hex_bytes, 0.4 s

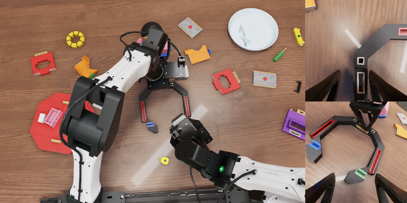R 80 795 193, -29 59 75, 80 -29 53, 59. L 28 822 359, 35 93 9, 10 6 -99, 43. Camera 850, -2 94 33, 100 2 0

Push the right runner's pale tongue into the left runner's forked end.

8008008008008008005C380C7FE7FC80C7F081186E
